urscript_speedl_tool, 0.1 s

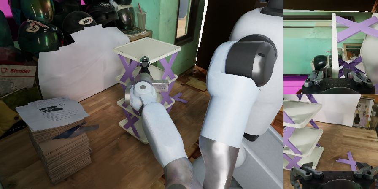R 403 547 1035, -70 58 41, 49 -3 87, 103. L 15 376 851, 4 0 100, -1 100 0, 41. Camera 893, 0 55 84, 100 0 0

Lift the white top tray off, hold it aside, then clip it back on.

speedl(in_tool([0.000, 0.000, 0.000, 0.00, 0.00, 0.00]), a=5) # right
rq_move(0) # right
speedl(in_tool([-0.001, -0.002, 0.021, 0.00, 0.00, 0.00]), a=5) # left
rq_move(166) # left
